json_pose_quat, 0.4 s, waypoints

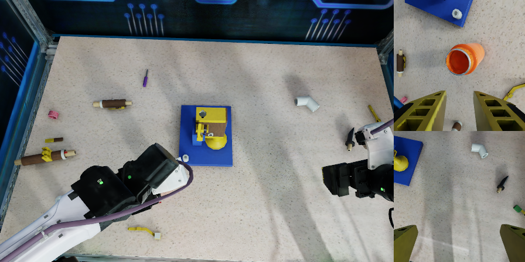R 248 -281 228, 55 15 -82, 26 -97 0, 91. L 225 154 148, 42 0 -91, -84 -38 -39, 28. Camera 34 34 826, 43 1 -90, 4 -100 1
{"right": {"position": [0.248, -0.281, 0.228], "rotation": [0.038, -0.946, -0.126, -0.297], "gripper": 0.091}, "left": {"position": [0.225, 0.154, 0.148], "rotation": [0.120, -0.810, 0.546, -0.178], "gripper": 0.028}}

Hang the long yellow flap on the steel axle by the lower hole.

{"right": {"position": [0.247, -0.282, 0.228], "rotation": [0.035, -0.945, -0.128, -0.299]}, "left": {"position": [0.167, 0.188, 0.104], "rotation": [0.059, -0.753, 0.653, -0.055], "gripper": 0.029}}
